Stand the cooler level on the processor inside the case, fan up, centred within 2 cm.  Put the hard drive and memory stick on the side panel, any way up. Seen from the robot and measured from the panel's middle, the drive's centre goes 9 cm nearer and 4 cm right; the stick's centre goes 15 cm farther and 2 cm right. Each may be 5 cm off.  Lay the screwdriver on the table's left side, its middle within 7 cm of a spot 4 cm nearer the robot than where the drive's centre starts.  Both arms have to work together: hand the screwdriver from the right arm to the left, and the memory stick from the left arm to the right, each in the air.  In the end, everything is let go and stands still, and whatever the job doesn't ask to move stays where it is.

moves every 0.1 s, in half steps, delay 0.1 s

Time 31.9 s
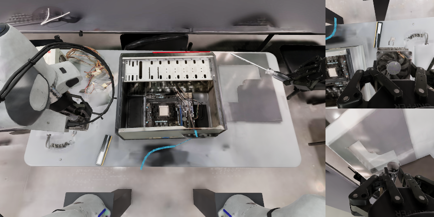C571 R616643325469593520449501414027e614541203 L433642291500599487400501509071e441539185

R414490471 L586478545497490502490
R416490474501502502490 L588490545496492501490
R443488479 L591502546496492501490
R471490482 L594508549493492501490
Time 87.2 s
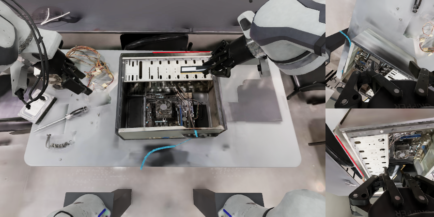C571 R545638335442581508487500401027e590537222 L437635315541591492451530582080e426535208

R592502563502518496490 L422502482491472462500
R596506568502518493490 L422504487491472462500
R597508569503516490490 L421508493491472462500
R600512570501516489490 L420512498491472462500
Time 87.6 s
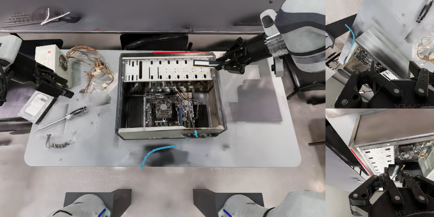C571 R557637340438577513479499402027e587537224 L424634311557582496444542571080e423535209

R600512570500516487490 L418514503491472462500
R600514570500516487490 L415512508491472462500
R598516568500516487490 L410510511491472462500
R596516568500516487490 L409508513491472462500
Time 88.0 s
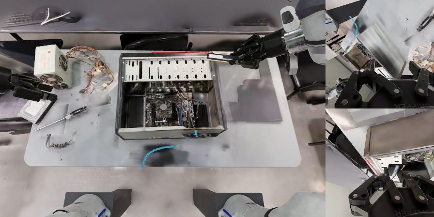C571 R571638346438576518472500404027e579539230 L411635308570571503442555559080e419535213

R596518565500516490490 L406510512491472462500
R596518565498516491490 L404510514492472463500
R594522566498514491490 L403514512492472463500
R594526566498514491490 L401516513492472463500
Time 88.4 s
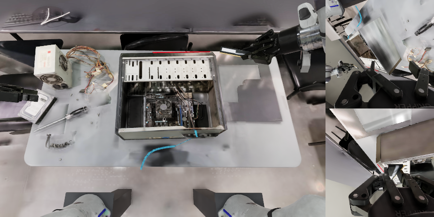C571 R584638352439576524464500407027e575542237 L398636307580558512444568547080e413537222

R591536569498514491490 L400520512492470463500
R590544570497514492490 L400524512492470463500
R585556571497512492490 L401530509492472463500
R582566570495512494490 L401534509492472463500
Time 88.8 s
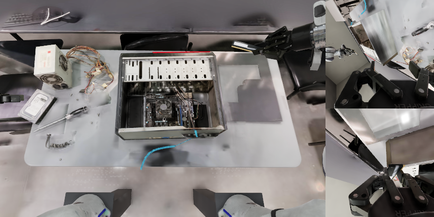C571 R596640358440574529457501410027e575546246 L385637306586545523450579534080e405541230

R575578571494510492490 L401540509491472466500
R568586571494510492490 L401546509491472466500
R557596570494508492490 L405550508491472466500
R550602568494506492490 L406554507489472466500
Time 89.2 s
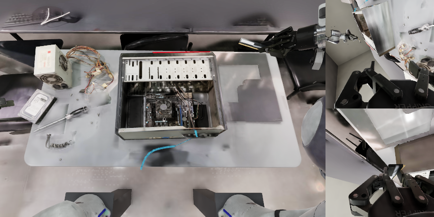C571 R606647365441574533451501413027e577553256 L372642305588532535459588524080e395548238

R543608565495504494490 L409560507489472466500
R539612563495502494490 L411564506490472467500
R535616561495502494490 L415570505491474469500
R532618561495502494490 L420574504492476471500e420592544
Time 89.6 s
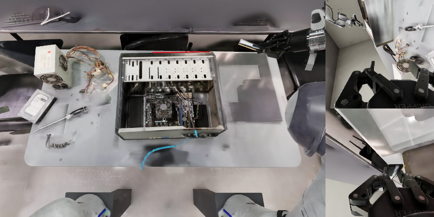C571 R610659372442574535449501414027e579561265 L361650304586521546469594514080e385557244

R531620560495502494490 L425578505492478471500e421596538
R530622558495504494490 L428582505492478471500
R530626552494504492490 L428584502494478472500
R528630546494504492490 L427586501494478472500
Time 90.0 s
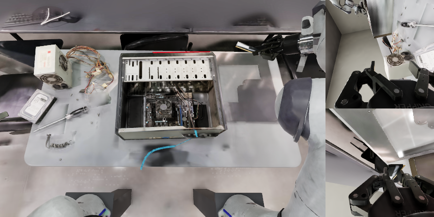C571 R612671378442573535448500415027e582570272 L351660304582513556480598507080e375567247

R523632536494502492490 L429584500494478472500
R519626528497500492490 L434578500495480474500
R514606522497500492490 L448562502497486480500
R513586517497500492490 L455554504498488481500
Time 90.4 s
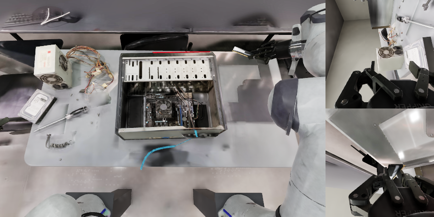C571 R614683381442574535448499415027e584577276 L343671302576506564491600502080e367577248

R512566516497502492490 L462546507498490484500
R511556514497502492490 L465542507499490486500
R511552511497502492490 L468538505500492487500
R510552510498502494490 L472534504500492487500
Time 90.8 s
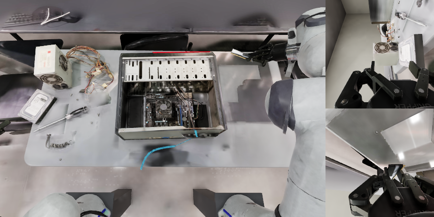C571 R614686381442574535448500415027e585580278 L339676302574504568496600499080e364583247

R512558509496502495490 L480526503501494489500
R512564509496502495490 L485518504501496492500
R512564509495502494490 L489514506502498493500
R513564510497500492490 L492510506502498496500
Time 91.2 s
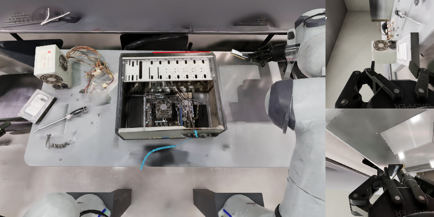C571 R614688381442574535448499415027e585581278 L337677302573502569498600499080e362586247

R511564511497500492490 L492510506
R511562511497500492490 L492512503502498496500
R510558510497502492490 L492512503504498495500
R512554509495502494490 L492512503504498495500
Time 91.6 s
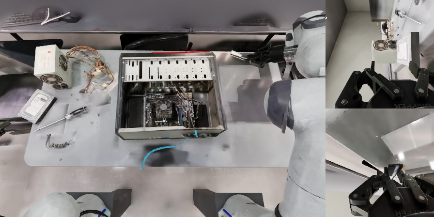C571 R614690381442574535448500415027e586582279 L337677302573502568498600499080e362586247

R512550509496502495490 L492512503504498495500
R512548509496502495490 L492512503502496496500
R512548509496502495490 L492514503502496496500
R511548507495502494490 L494512502
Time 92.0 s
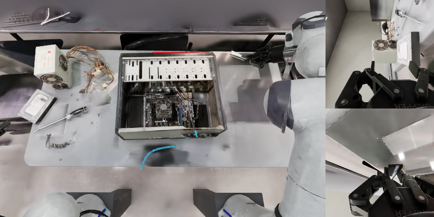C571 R614690381442574535448500415027e586583279 L337677302572502569498600499080e362586247

R509548508495502494490 L495510504
R509546505495500494490 L495508504
R508542504496500495490 L495508504
R507538502496502495490 L495508504
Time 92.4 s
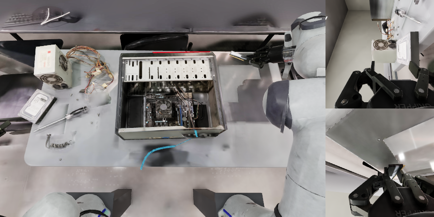C571 R614692382443574535448500415027e586583279 L336678303572502569499600499080e362587247

R508536501496502495490 L497508502
R508536501496502495490 L496506501
R508536501496502495490 L497504500
R507536499496502495490
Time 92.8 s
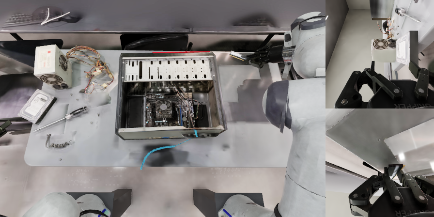C571 R614692382443574535448500415027e586584280 L336679303572500570500600500080e361588247

R507536499496502495490
R506534501
R504528502
R504524502
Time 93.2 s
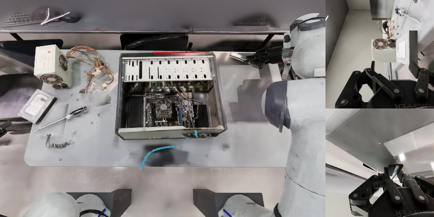C571 R615693382443575535447500415027e586585280 L336679303572500570500600500080e361588247

R504522502
R503522500
R503522500
R502516499
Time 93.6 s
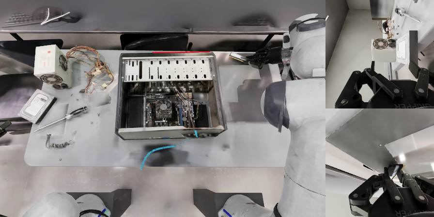C571 R615695382444575535447500415027e586585280 L336679303572500570500600500080e361588247

R502510499
R501506502
R501504502
R500504500
R502506499
R502506499
R502506499
R502506499
R502506499
R502506499
R502504499
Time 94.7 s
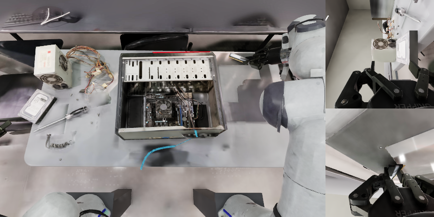C571 R615696382444575535447500415027e586586281 L336679303572500570500600500080e361588247

hold
hold
hold
hold
hold
